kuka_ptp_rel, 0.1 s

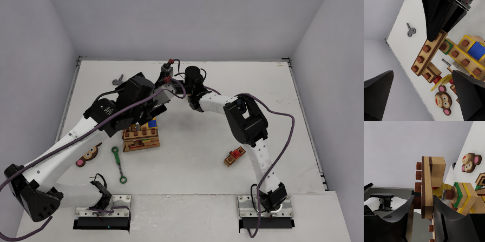R joints 33 135 92 45 -59 90, 368 146 208, -6 100 2, 7 2 -100, 27. L joints -42 71 74 -45 -27 34, 299 168 292, 79 -9 -60, -54 -54 -64, 92. Camera -167 21 965, 49 -1 -87, 0 -100 1

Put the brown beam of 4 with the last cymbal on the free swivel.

R: PTP_REL {A1 0.06, A2 -0.40, A3 -0.57, A4 0.12, A5 0.05, A6 -0.27}
R: GRIP(0.0)
L: GRIP(92.4)
